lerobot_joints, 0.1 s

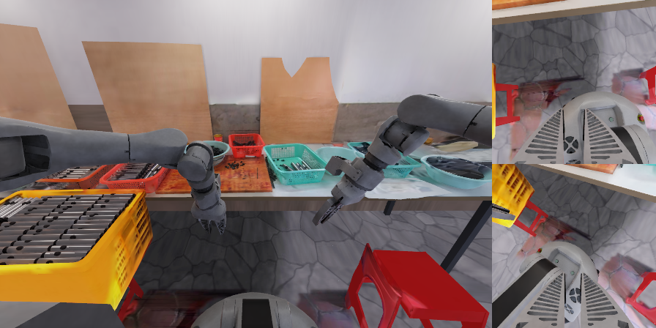R joints -9 -65 -72 -97 90 -78 11, 257 -211 143, 11 39 -91, 54 -80 -28, 27. L joints -1 49 102 -103 -144 35 61, 284 142 71, 26 -3 -97, -13 -99 -1, 35. Base. Camera -242 24 606, 89 1 -46, 1 -100 -1
{"right_j1.pos": -9.2, "right_j2.pos": -65.4, "right_j3.pos": -71.9, "right_j4.pos": -96.7, "right_j5.pos": 90.3, "right_j6.pos": -77.7, "right_j7.pos": 10.7, "right_grip.pos": 23, "left_j1.pos": -1.4, "left_j2.pos": 48.8, "left_j3.pos": 101.7, "left_j4.pos": -102.8, "left_j5.pos": -143.9, "left_j6.pos": 34.6, "left_j7.pos": 61.1, "left_grip.pos": 29, "forward.pos": 0.0, "left.pos": 0.0, "turn_left.pos": 0.0}

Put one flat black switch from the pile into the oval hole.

{"right_j1.pos": -9.2, "right_j2.pos": -65.4, "right_j3.pos": -71.9, "right_j4.pos": -96.7, "right_j5.pos": 90.3, "right_j6.pos": -77.7, "right_j7.pos": 10.7, "right_grip.pos": 23, "left_j1.pos": -1.4, "left_j2.pos": 48.8, "left_j3.pos": 101.7, "left_j4.pos": -102.8, "left_j5.pos": -143.9, "left_j6.pos": 34.6, "left_j7.pos": 61.1, "left_grip.pos": 30, "forward.pos": 9.6, "left.pos": 1.0, "turn_left.pos": -0.2}
